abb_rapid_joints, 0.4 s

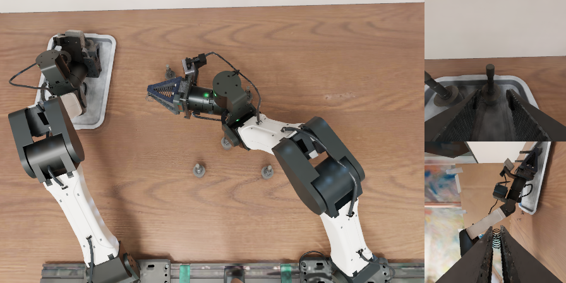R joints 37 128 73 56 -42 91, 396 177 178, 21 98 1, 0 1 -100, 15. L joints 20 144 87 34 26 8, 613 401 37, 93 -12 -34, -12 -99 2, 38. Camera 24 24 895, 33 3 -94, -1 -100 -3
T_ROB_R: MoveAbsJ [36.8,128.0,73.3,55.8,-41.9,90.8], vmax, fine, tool0;
T_ROB_R: g_MoveTo 14.9;
T_ROB_L: MoveAbsJ [20.2,143.7,87.3,34.4,25.7,8.3], vmax, fine, tool0;
T_ROB_L: g_MoveTo 37.9;

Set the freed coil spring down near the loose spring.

T_ROB_R: g_MoveTo 9.1;
T_ROB_L: MoveAbsJ [22.8,114.0,64.7,24.1,29.5,12.8], vmax, fine, tool0;
T_ROB_L: g_MoveTo 38.6;
